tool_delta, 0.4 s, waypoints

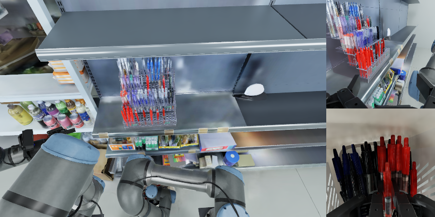R -89 1451 299, -2 99 14, -30 -14 94, 16. L -367 641 351, 87 18 46, 47 0 -88, 87. Camera 1525, -1 78 62, 100 1 0

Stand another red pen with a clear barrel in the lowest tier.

R499499499500500500501 L500500500500500500501
